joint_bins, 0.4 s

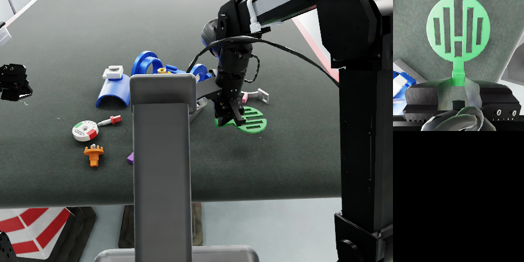R joints 23 113 82 -50 -4 -81, 366 -86 72, 10 12 -99, -97 -23 -12, 20. L joints 23 71 56 -41 23 31, 313 310 202, 62 -17 -76, 26 97 0, 60. Camera -163 -18 507, 75 -2 -66, -3 -100 -1

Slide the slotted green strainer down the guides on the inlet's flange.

107 114 124 140 80 135 0 128 128 128 128 128 128 180
